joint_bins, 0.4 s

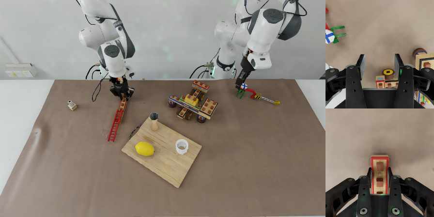R joints 29 -18 -7 -162 -4 145 -147, 332 -265 24, -1 0 -100, 12 99 0, 31. L joints -36 -30 20 -138 11 111 -70, 400 342 220, 0 0 -100, 77 -64 0, 49. Camera 1043 -50 897, -59 1 -81, 1 100 1

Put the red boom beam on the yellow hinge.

130 98 138 162 133 63 154 0 128 128 128 128 128 128 128 145
